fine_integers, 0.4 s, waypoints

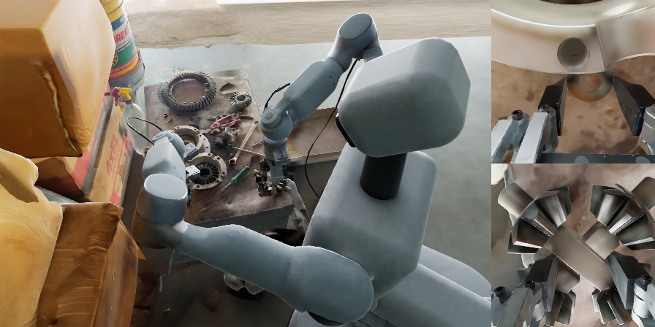R 299 -211 32, -1 0 -100, 77 64 -1, 44. L 545 7 12, 0 -1 -100, -97 26 0, 42. Camera 61 430 1016, 29 -54 -79, -88 -48 0
29945,-21114,3232,-13264,-28403,67,4372,54535,673,1216,19145,-24872,74,4237

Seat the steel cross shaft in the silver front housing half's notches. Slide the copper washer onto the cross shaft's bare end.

29877,-21172,5030,-13548,-28276,44,0,54496,985,2919,19370,-24661,751,3505
